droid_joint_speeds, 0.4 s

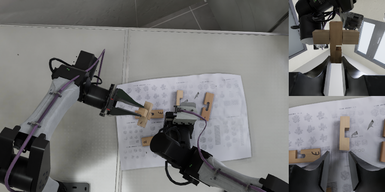R joints 62 98 39 8 49 45, 259 -54 32, 86 2 -50, 0 -100 -5, 36. L joints -15 106 67 -61 79 -79, 247 64 198, -29 -94 -19, 96 -29 1, 19. Camera 146 42 1028, 17 1 -99, 4 -100 0

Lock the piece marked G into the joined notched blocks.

[0.01, 0.01, 0.00, -0.02, -0.04, 0.00, 0.58, 0.00, 0.00, 0.01, -0.01, 0.00, 0.01, 1.00]
